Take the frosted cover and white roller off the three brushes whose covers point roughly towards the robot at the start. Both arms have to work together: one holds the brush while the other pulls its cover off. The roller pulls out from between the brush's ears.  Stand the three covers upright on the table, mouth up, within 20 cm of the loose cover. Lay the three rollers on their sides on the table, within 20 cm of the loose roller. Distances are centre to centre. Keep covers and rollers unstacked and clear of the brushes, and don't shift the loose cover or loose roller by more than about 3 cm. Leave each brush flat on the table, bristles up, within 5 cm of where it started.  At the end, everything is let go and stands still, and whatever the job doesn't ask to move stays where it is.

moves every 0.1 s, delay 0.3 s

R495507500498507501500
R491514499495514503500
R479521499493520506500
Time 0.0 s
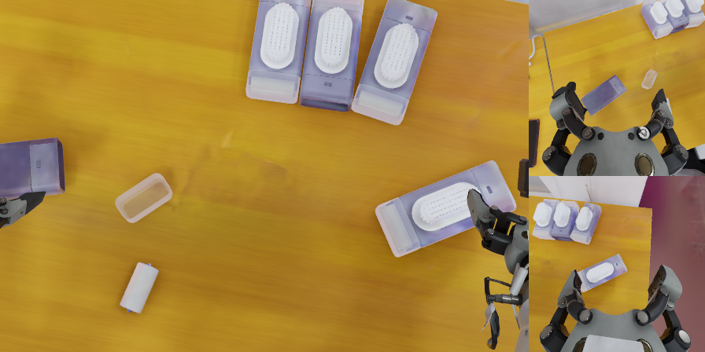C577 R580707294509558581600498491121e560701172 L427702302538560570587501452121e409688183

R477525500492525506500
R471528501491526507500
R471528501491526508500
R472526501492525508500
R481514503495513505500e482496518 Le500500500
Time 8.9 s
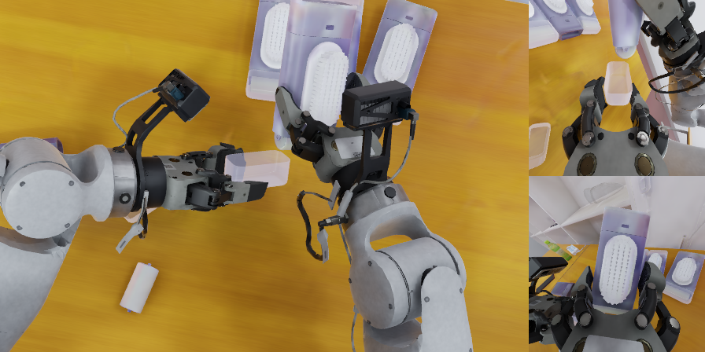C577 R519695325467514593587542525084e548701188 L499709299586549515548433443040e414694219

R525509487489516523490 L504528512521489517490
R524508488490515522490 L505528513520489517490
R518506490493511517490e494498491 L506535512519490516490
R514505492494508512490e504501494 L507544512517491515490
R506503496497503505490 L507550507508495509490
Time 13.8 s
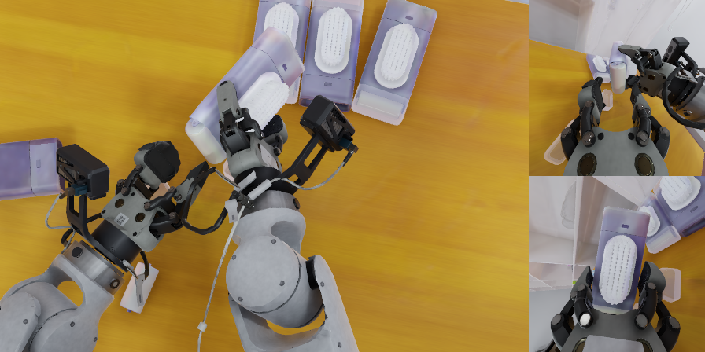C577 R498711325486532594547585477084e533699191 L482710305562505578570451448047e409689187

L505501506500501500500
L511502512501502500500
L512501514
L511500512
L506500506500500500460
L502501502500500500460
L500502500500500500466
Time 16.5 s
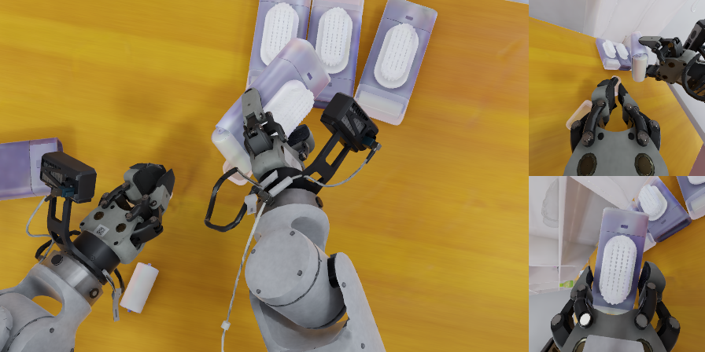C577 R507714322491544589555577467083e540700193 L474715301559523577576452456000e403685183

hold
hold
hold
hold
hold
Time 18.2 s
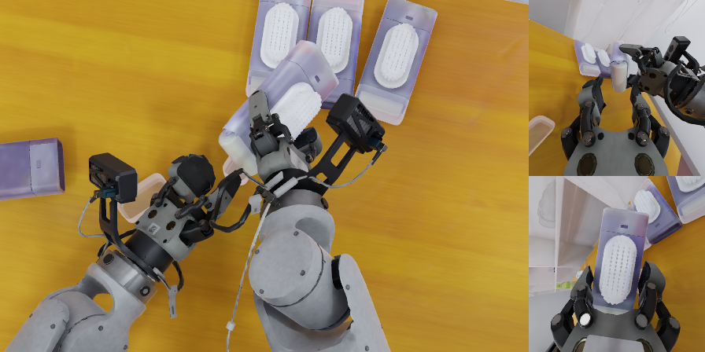C577 R508714322492545589556576466083e542700193 L491712302563507577563437454046e415691186

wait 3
L510506503
L519512506
L519509509
L513504511
L506501508500500500460
L502502503499500500460
L500501500499500500467
L500501500500500500475
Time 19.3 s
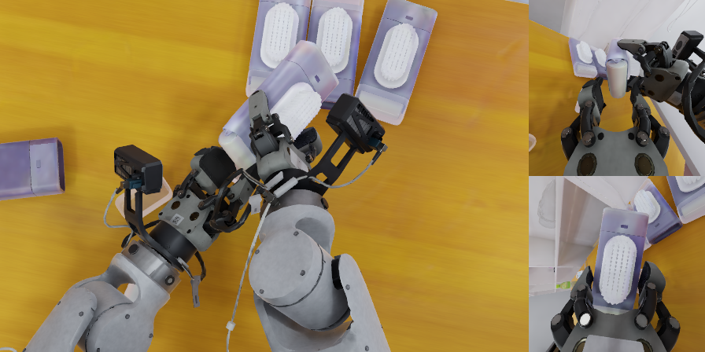C577 R508714322492545589556576466083e542700193 L498715306564506577562437454040e419693190

L499501500500500500475
L499501500500500500475
hold
hold
hold
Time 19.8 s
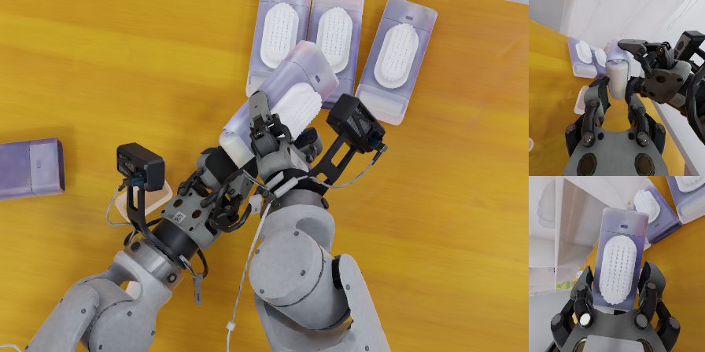C577 R508714322492546589556576466083e542700193 L498716306564506577562436454026e419694191

hold
L498500498
L496500496
L495501495
R502499501 L495501494
R504499501 L496501494
R505499501 L496501494
R505499501 L497501496
R505499501 L499501498
R503500501 L499501500500500501481
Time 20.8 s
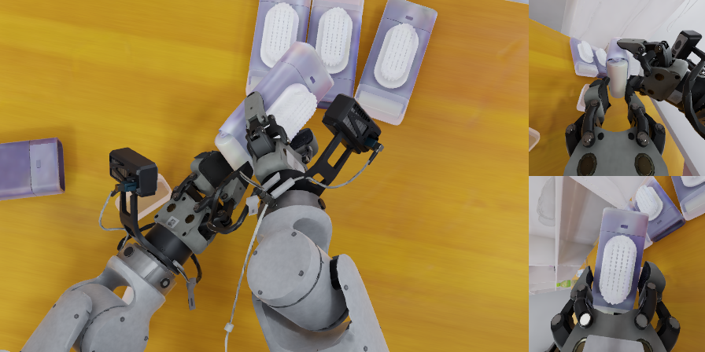C577 R507714322491546588555576466083e542700193 L496715305564506577562437454025e418693189

R498500500
hold
hold
hold
hold
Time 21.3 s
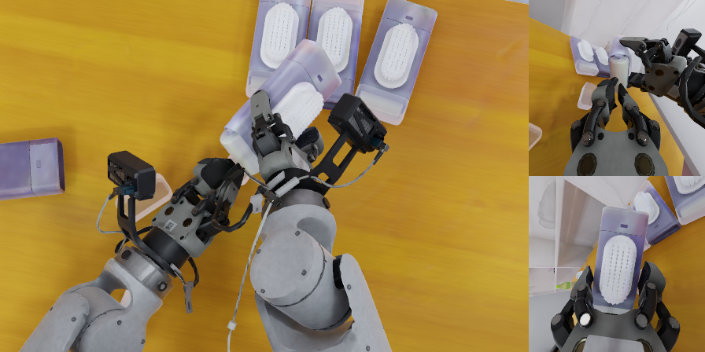C577 R509714322493545589556576466083e542700193 L496716304564507577562437454000e417693189

L500500500500500500540
L500500500500500500540
L500500500500500500532
L501500499500500500512
hold
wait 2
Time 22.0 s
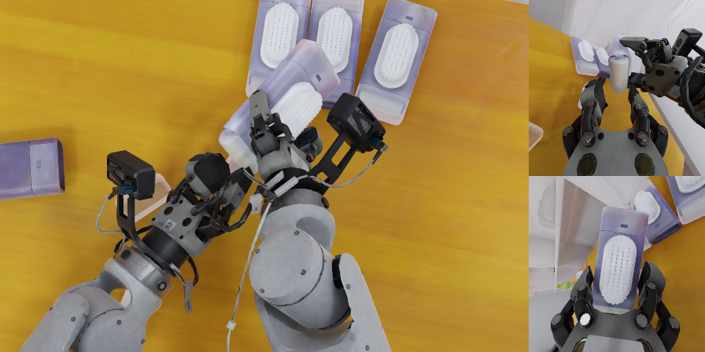C577 R508714322492545589556576466083e542700193 L496716304564507577562437454039e418693189

hold
L508504504
L516507507
L513504506500500499460
L505501503500500499460
L500500501500500500473
L500499501500500500475
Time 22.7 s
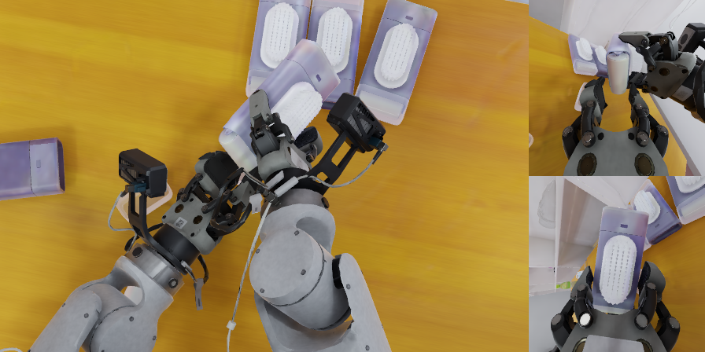C577 R508714322492545589556576466083e542700193 L499718305564507577562437454033e420694190

L500499501500500500475
L500499501500500500475
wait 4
L498499498
L497499496
L497500497
L499501497
R502501500 L500500498
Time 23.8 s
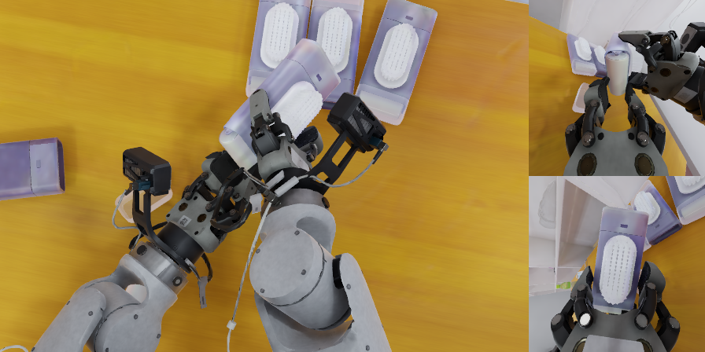C577 R508713322492545589556576466083e542700193 L500718305564507577562437454026e420694191

R502501500 L500500498
R502501500 L500500498
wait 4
L499500498499501500490
L498500497498502501490
L498500498
R502500501
R502500501
R502500501
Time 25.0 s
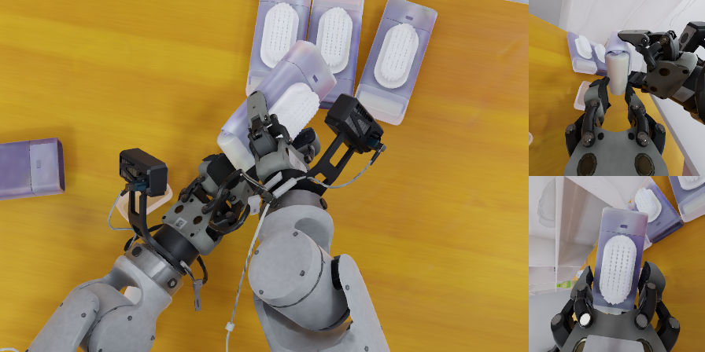C577 R508714322491546589555576466083e542700193 L499718304565509576562436454026e419693190

R502500501
R503500501
R503500501
R503500501
R503500501 L498501498499502501490
R502500501 L498501497497503502490
R503500501 L497500497496504503490
R503499501 L497500497495505504490
R503499501 L497500497495505504490
R502499501 L497500497496504503490
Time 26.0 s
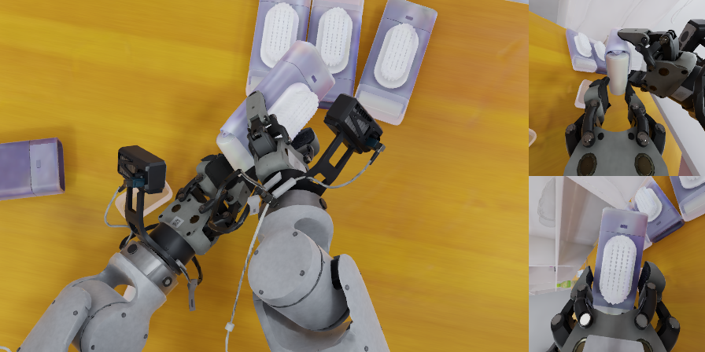C577 R507714322491546589555576466083e542700193 L498718304567512574562436454026e417693191

L498500499498502502490
hold
hold
hold
hold
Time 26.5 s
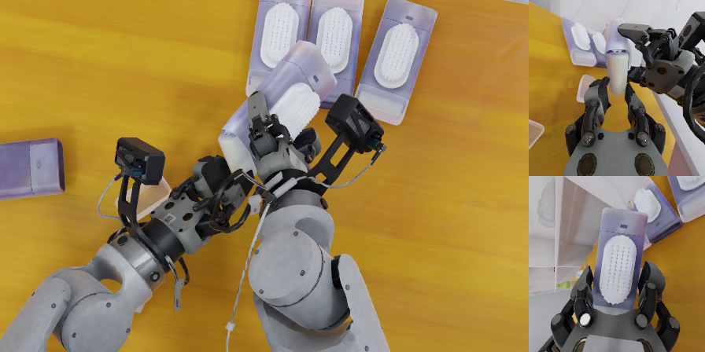C577 R508714322492546589555576466083e542700193 L497717302570520568562437454025e414692192

L499501499497503502490
L498500498495505504490
L497499498494506505490
L497498498493507505490
L498499499496504503490
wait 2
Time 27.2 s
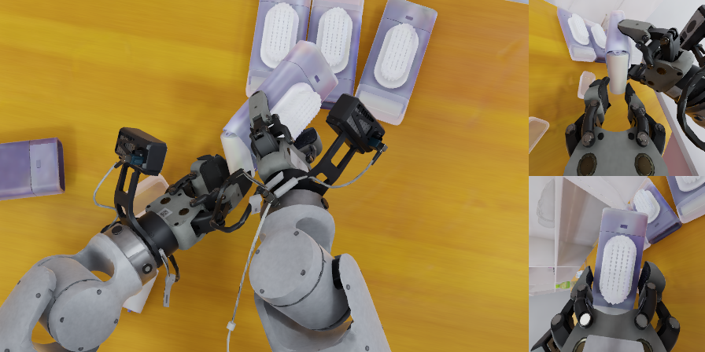C577 R508714322492546589556576466083e542700193 L496717302574529561563437454025e411692194

hold
L500501500500500500514
L500501500500500500514
L500501500500500500512
R498501499
R498501499
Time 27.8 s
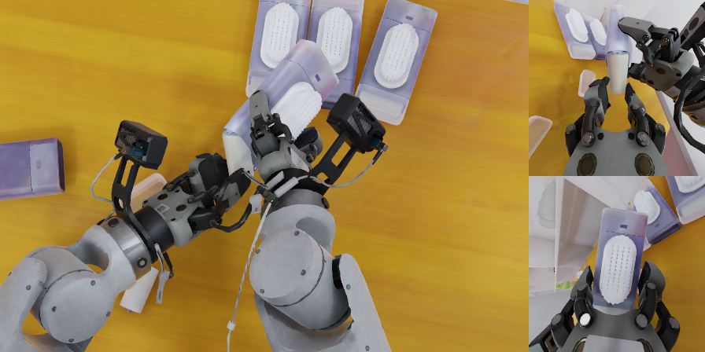C577 R509714322493545589556576466083e542700193 L496717302575531559563437454035e410692196

R498501499
R498501499
L499495505505495496500
L499490511511490492500
L500491512512488491500
L500492512511488491500
L501495509507492494500
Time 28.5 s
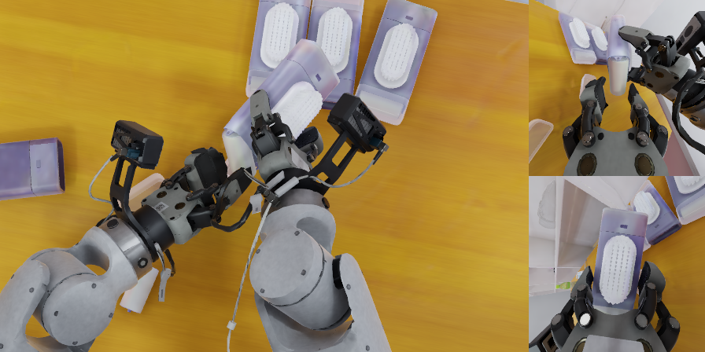C577 R509714322493545589556576466083e542700193 L496715304572524565562437453038e411692195

Re493500496 L503499505503496497500
Re493500496 L502498503501498499462
L501498501501499499462
L500499501500500500473
L500499501500500500473
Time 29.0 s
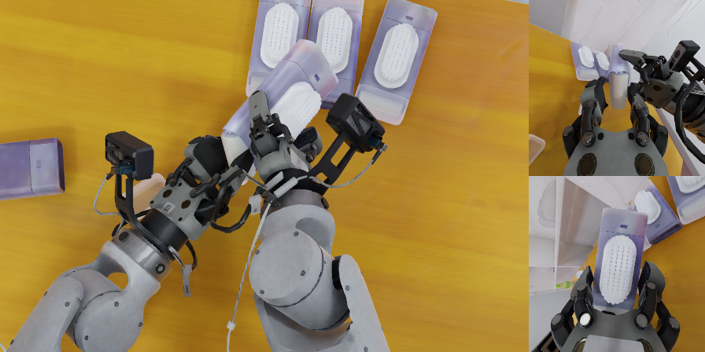C577 R508714322492545589556576466083e541700193 L496712308564507577562437454033e418694192

L499499501500500500473
R502499502 L495499497
R503499503 L491500492
R507499506 L485502485
R511498509 L481505479
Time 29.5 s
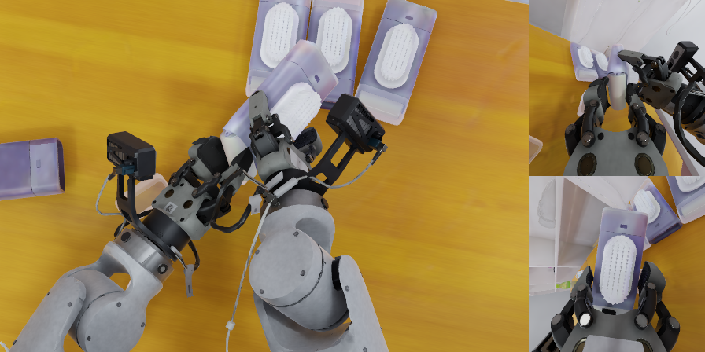C577 R508714322492545589556576466083e540700193 L496712308564507577562437454028e418693191

R521499501498502496490 L478510479494500506477
R525503490494502492490 L476509483489499510494
R536506483490503487490e514502498 L469507481484499515500
R541505480489503484490e517501500 L464509477481499518500
R500500500500500500490 L500500500500500500500
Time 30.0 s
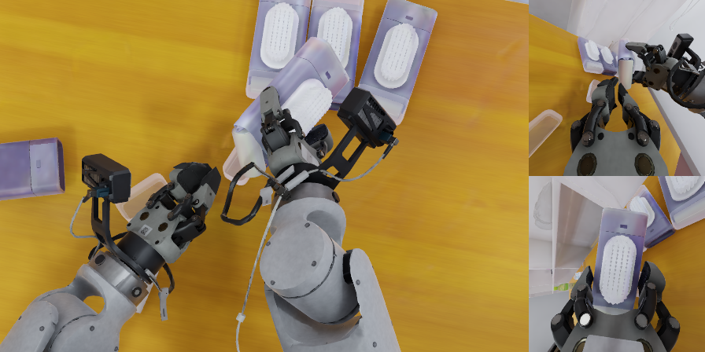C577 R515715321496551586558571461083e542700194 L486714300562517576567438459000e412689184

R500500500500500500490 L500500500500500500500
R503505493496501499490 L495510494493500504500
R510499498499501497490 L493497497498500503500
R501498501
hold
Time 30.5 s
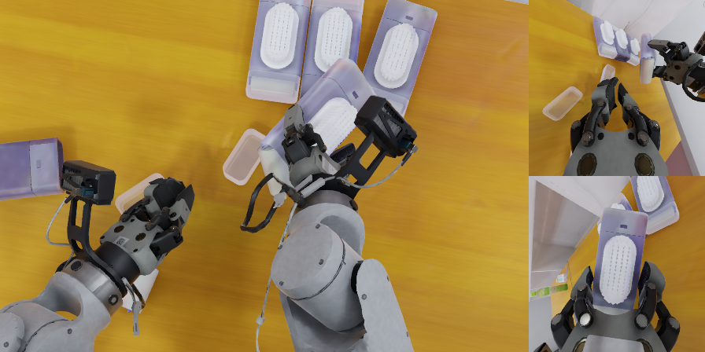C577 R522717317503558581564561454083e544701193 L480717297558535573575442468000e407686181

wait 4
L510499499498504497540
L520498498496508494540
L531496499494511491535
L537495499492513489516
L542494500492515488500
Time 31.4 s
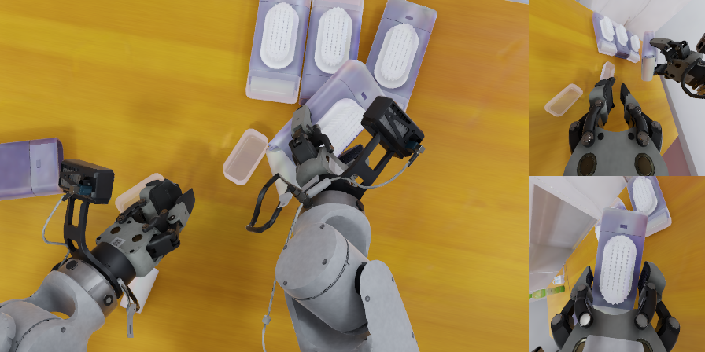C577 R523717317504558581565560454083e546701194 L481717295561537570573440467018e406686182

L543494502492515488500
L538499508495510492500
L533503514498505496500
L526504512
L519503510e517506510
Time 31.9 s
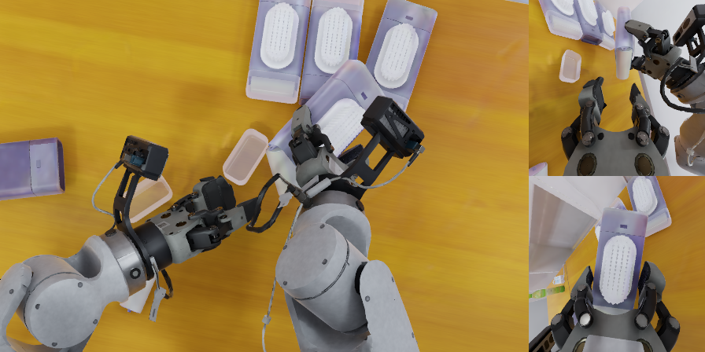C577 R523717317504558581565560454083e546701194 L500716294582533548552423463044e410692194

L514503508e514504507
L512502507
L507500505501500499460
L504499503501500499460
L502499501500500500469
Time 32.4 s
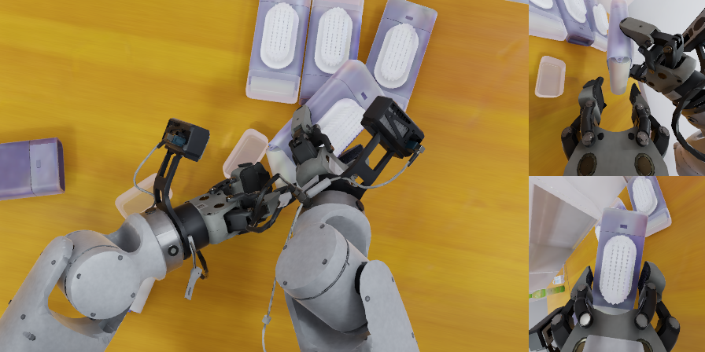C577 R523717317504558581565560454083e546701194 L510719298584532545550422462044e418695202

L501500501500500500475
L501499501500500500475
L500499501500500500475
hold
hold
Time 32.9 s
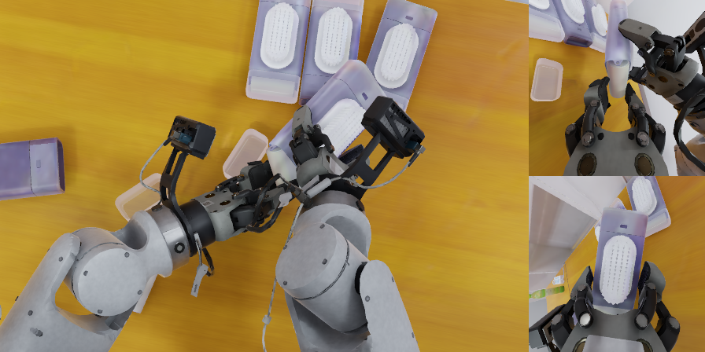C577 R523717317504558581565560453083e546701194 L512719299584531545549422462026e418696203

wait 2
L498499498499502501490
L496499496497504502490
L495499494496507503490
L495499494495509504490
R502499500 L495499493494511505490
R502499501 L495500492493512505490
R503499501 L497501495496507503490
R504500501 L498502498499502502490
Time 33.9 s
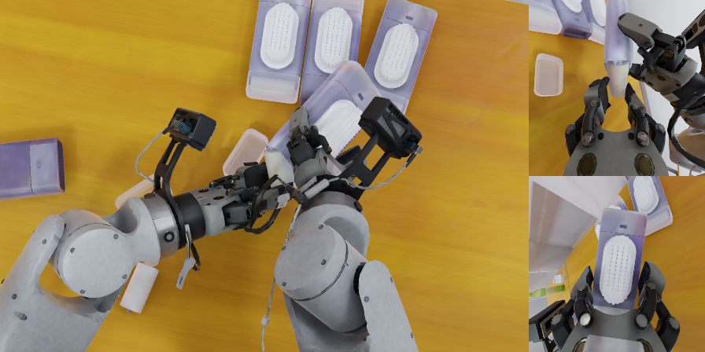C577 R522717316503559581565560454083e546701194 L510718297586538534549422463026e416695207

R504500501 L499503498
R504500501 L499503497
R503500501 L499503497
R503500501 L499503498
R503500501 L499503498
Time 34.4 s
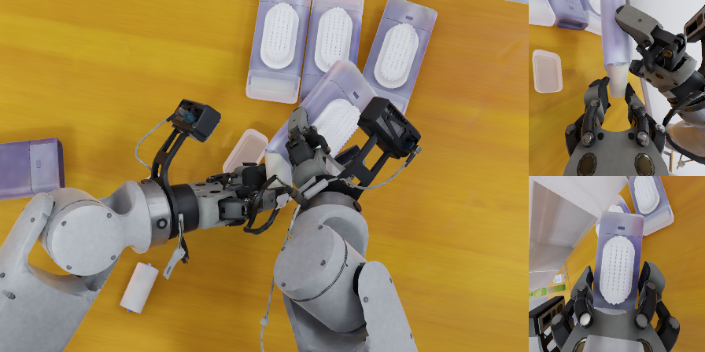C577 R522717316503559581565561454082e546701193 L509717297587542525549422462026e414695213

R503500501 L499503497
R503500501 L498503495497504502490
R503500501 L497503493495507503490
R503499501 L496502492495509504490
R503499501 L495503491495509504490
R503499501 L495503491495509504490
R503499501 L495504490494509505490
R503498501 L497504492496506503490
hold
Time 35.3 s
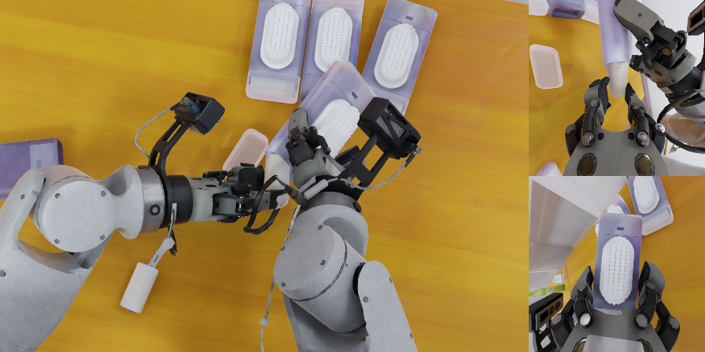C577 R522717316503559581565560454082e546701193 L507717295587549511549422462026e413694219

hold
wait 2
R502501503 L495500494
R505501506 L491500489
R515503499497502496490e496500500 L478503486499497507490
R524505490494503492490e497500497 L467506485499495513490
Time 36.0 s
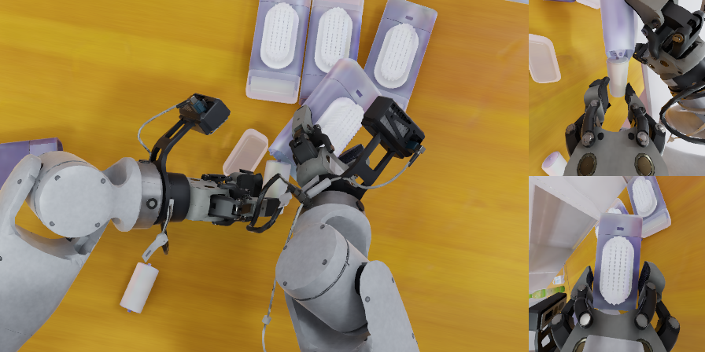C577 R523716317504558581565560454082e546701194 L506718293586551505549422462026e411693221

R531506482491505488490 L453506482499493519490
R538506478490506485490 L444508478499491523490
R541507475488507485490e487500491 L439508475499491525490
R544508473487507484490e493500494 L438509474498491526490e455469487
R544508473487507484490 L437508475498491526490e454464493
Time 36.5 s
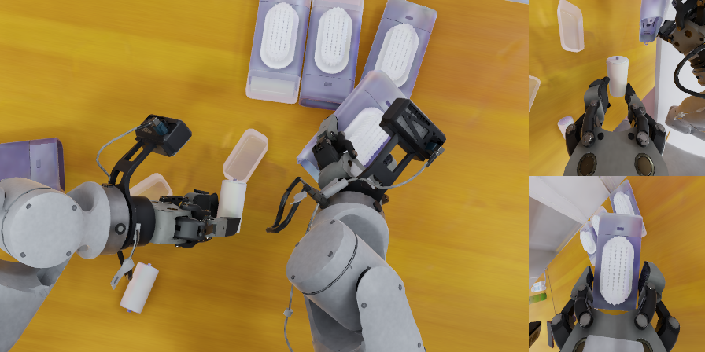C577 R534718312517565574570545445082e545701193 L489720286572568512568434468026e400689215

R546508473488507482490 L437508474499491526490
R544516479489506484490e490500491 L438509473498491526490
R538526483490505486490e482499489 L438509473498491526490
R522540489493504494490 L450522474498494521490
R511545498497502498490 L462535472498496516490e489484490
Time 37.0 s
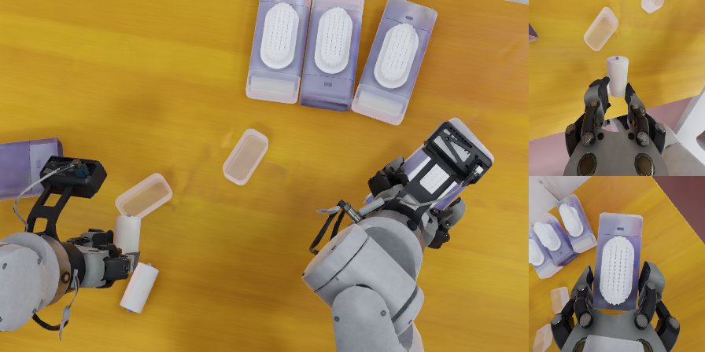C577 R557722299546570555571509430082e544701191 L457724276530593520595472485026e381675210

R508538501e487498496 L480542475498497508490
R507530501e479497496 L494541481498499502490
R500523499 L500531488
R499518498 L500522493e513514484
R500509498e490498498 L501511497e510511488
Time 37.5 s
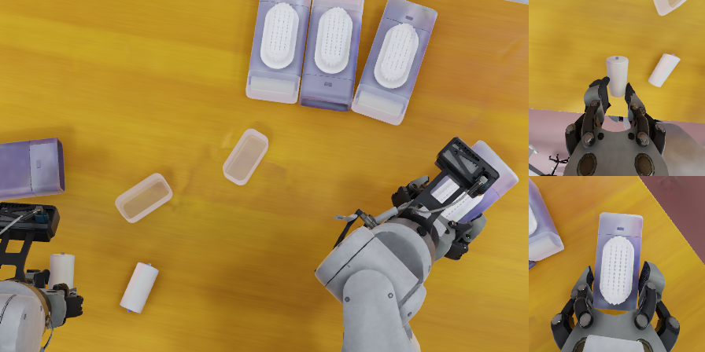C577 R567738297555568549569497427082e540701188 L437737266502598522600499495025e374666206

R500504498e491498498 L501504496
R499502498 L500501498
L500501498
L500501498
L500501498
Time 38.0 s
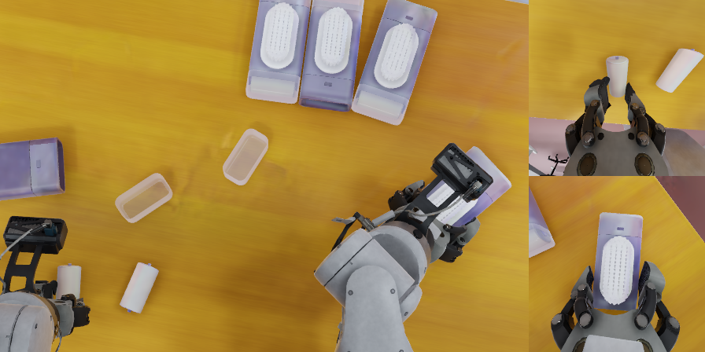C577 R567744296554569548568497427082e535700187 L437745264502598521600499495025e377670201

hold
hold
hold
R500500500500500500523 L500500499500500500520
R500500500500500500523 L500500499500500500520
R500500500500500500520 L500500499500500500517
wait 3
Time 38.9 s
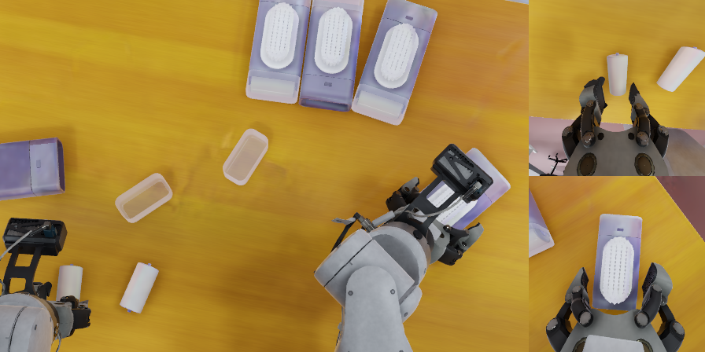C577 R567744296554569548568497427102e534700187 L437745264502598521600499495042e377669200

hold
R498484499 L501484504
R496468497 L501469508
R490455511500496501500 L506453519502502498516
R487453523499493502500 L512445524504503495516
R485469546499488503500 L530453533508506486511e505508507
R483488563498485504500 L545466537511509479500
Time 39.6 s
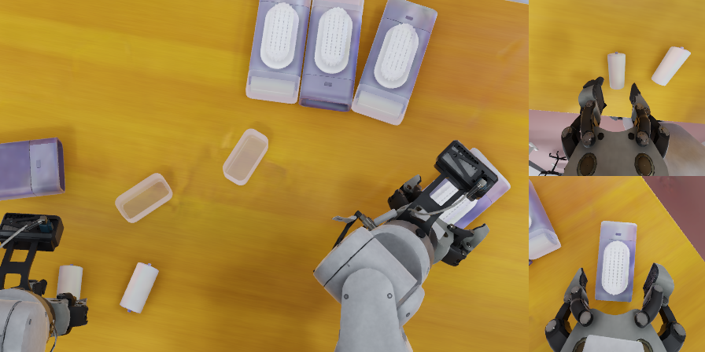C577 R566736296554570547569496427104e534699189 L438737264502598519600499495046e376669203

R485501568496484504500 L552475536511509476500
R487499569497484504500 L552477536511509475500
R488498565497485503500e521475557 L553478536511510475500e523524506
R489498561497486502500e521469555 L552478537511510475500e525523511
R495498548498489501500 L553478536511510476500
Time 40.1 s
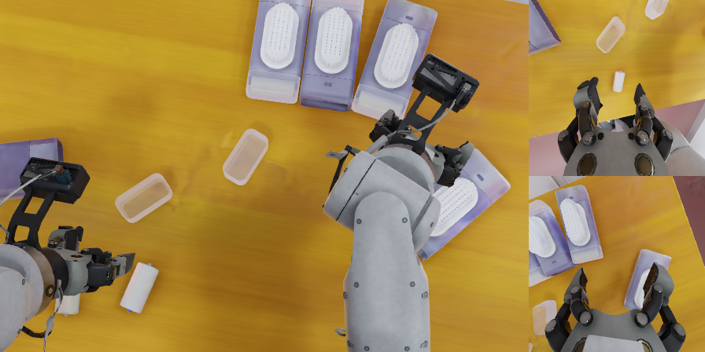C577 R558729321536576554584498446104e538694209 L458719279536589529593470478060e381675206

R496498537498492501500 L553478536510509475500
R498498519499496500500 L550480533509509477500
R499497507 L545482531509509479500
L536485524507507484500
Re509500501 L526489519504505488500
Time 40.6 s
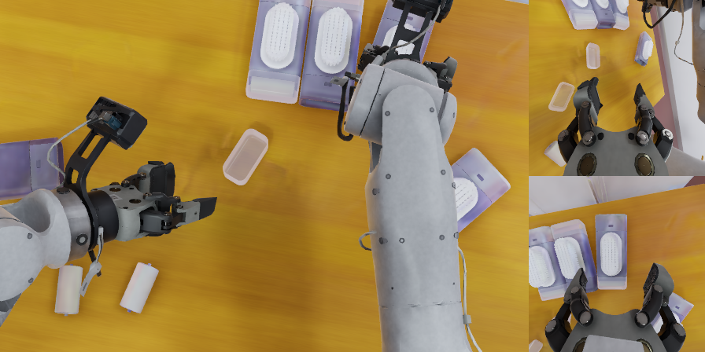C577 R553729345522579557593500464104e545683230 L486708295576557532565440454060e394686211

Re509500501 L514494511502503493500
R504499500 L504498505
hold
R498501500
R498501500
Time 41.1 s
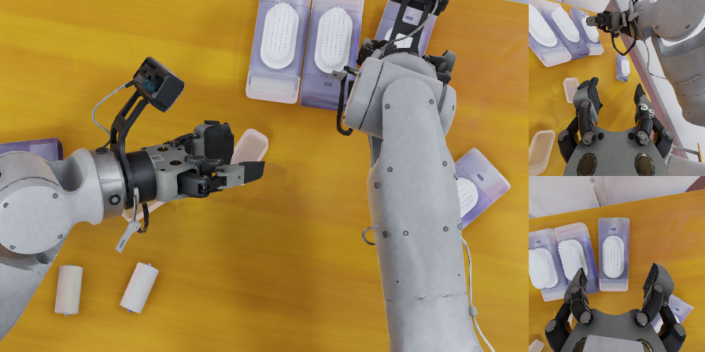C577 R553729346522579557594500465104e546681231 L499703304589536527545431443060e404691219

hold
hold
hold
hold
hold
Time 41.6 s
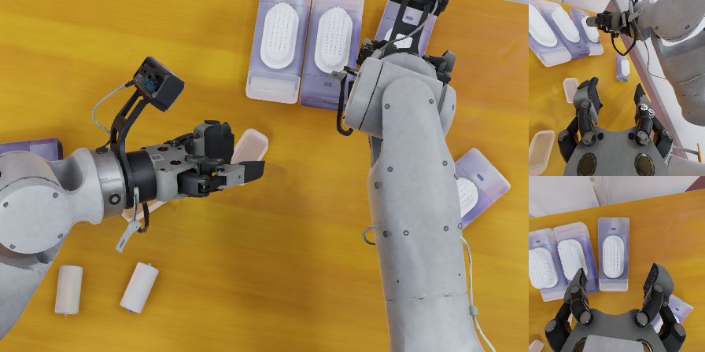C577 R553729346521579557594500465104e547681232 L499703304589536527545431443060e404691219

R502510504501500500500
R503521509503500499500
R503527509503500499500
R500525508
R500522504
R499521501
R503514498
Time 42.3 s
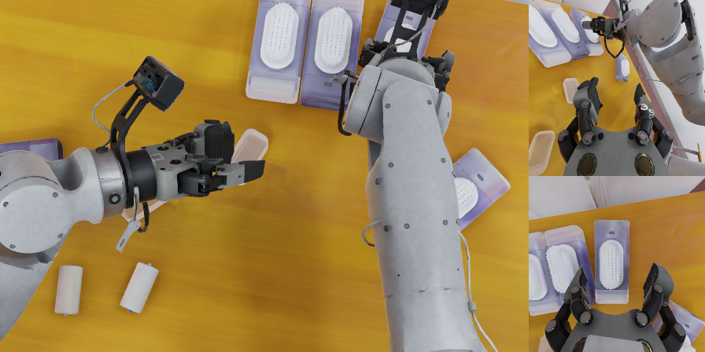C577 R555736349523576560594500465104e547680233 L500702304589536527545431443060e404691219

R508506496
R514501496
R517502494e514510492
R505503497e509504496
R496503500
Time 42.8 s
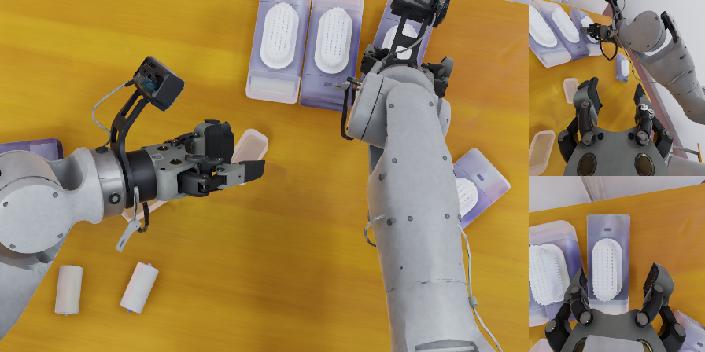C577 R557742349522576561594500465104e547679234 L500702304589536527545431443060e404691219

R489504502
R490505503
R494506502
R497505500
R499502500501500500460
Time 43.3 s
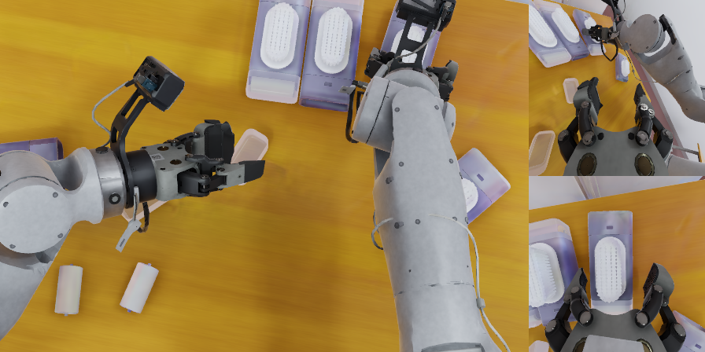C577 R557744349523577560594500465104e549679234 L500702304589536527545431443060e404691219

R499501500501500500460
R498502500500500500460
R499502499500500500460
R499502499500500500460
R499502499500500500460
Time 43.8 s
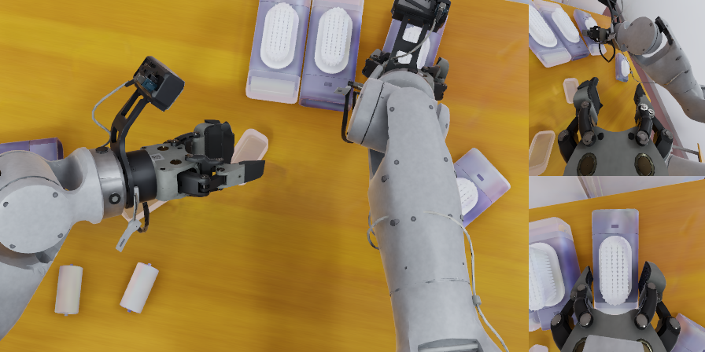C577 R557745350523576561594500465084e548679234 L500702304589536527545431443060e404691219

R498485496
R498468494
R493446494504498501490
R490435491507496502490
R476443484515490505490e513529464
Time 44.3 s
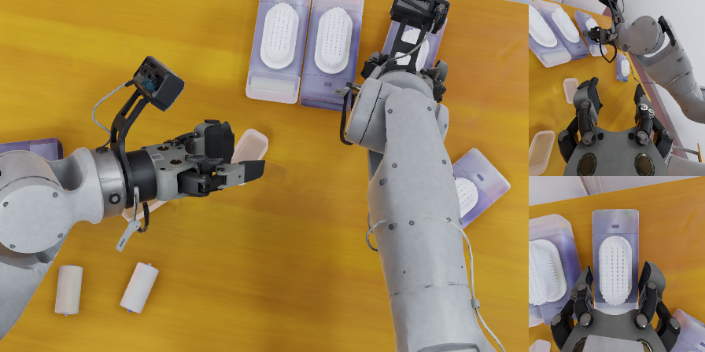C577 R556740347523577560594500465084e549682231 L500702304589536527545431443060e404691219

R465454480522485508490e511534452
R459468472523483509490
R459469472523484510490
R458470472523484510490
R459470472523484510490
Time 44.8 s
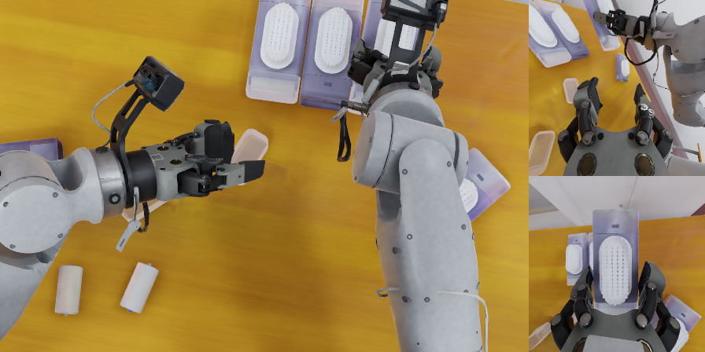C577 R544716342505562578597514482084e552692217 L500702304589536527545431443060e404691219

R461473473521484509490
R464475475520485508490
R472480481516489506490
R479485485511492505490
R489491492506496503490
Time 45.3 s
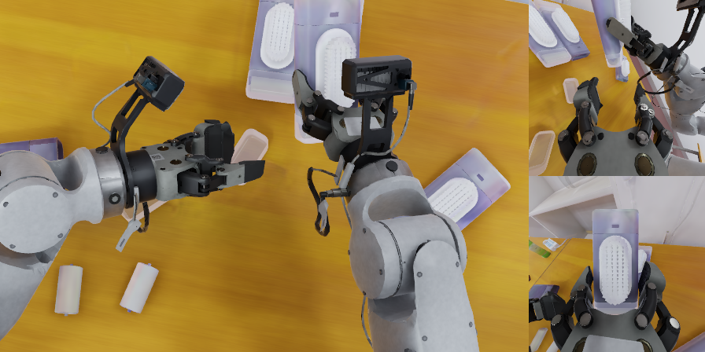C577 R522700330472523593593530521084e553700196 L500702304589536527545431443060e404691219

R497496497
R500498500
R500498500
R500498500
R500498500
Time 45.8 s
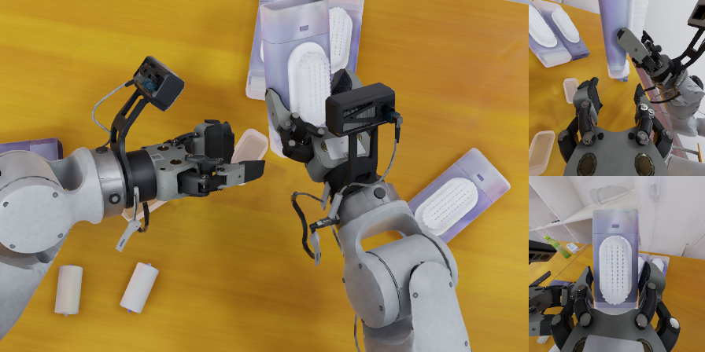C577 R515695326462509592589531533084e554701190 L500702304589536527545431443060e405691219

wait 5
L511505504500498501500
L522509508499497501500
L529512508
L529512510
L525511509
L522509508
L512506504500500500460
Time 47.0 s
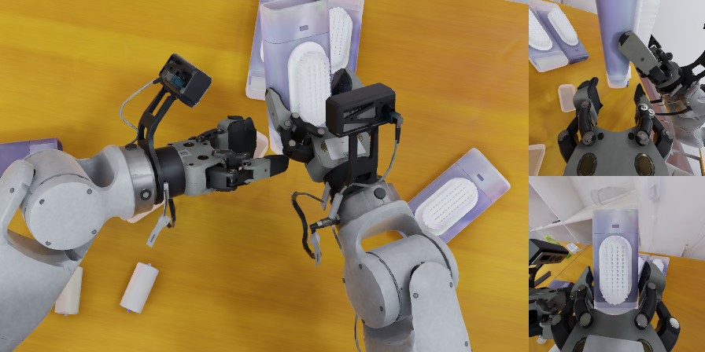C577 R515695326462508592589531534084e554701190 L508706307588537529547431444060e410692221

L505503501500500500460
L500502500500500500460
L500501500499500500461
L500501500499500500462
L500501500500500500462
